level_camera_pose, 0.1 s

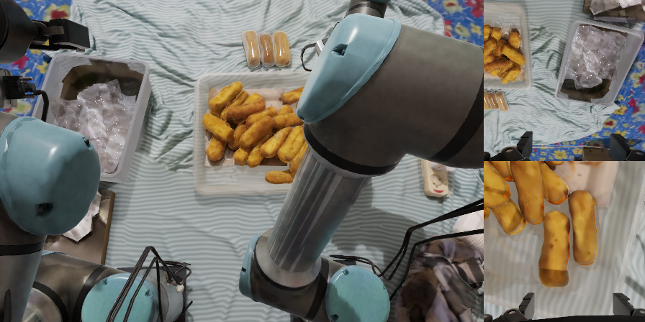R 284 825 546, 1 100 -5, -28 5 96, 87. L -272 418 329, -3 86 50, -100 0 -6, 88. Camera 908, 2 94 34, 100 -2 0
R571706387501600495472505596087 L432605332497586550400500494088

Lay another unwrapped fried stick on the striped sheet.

R566709385502600495479505598087
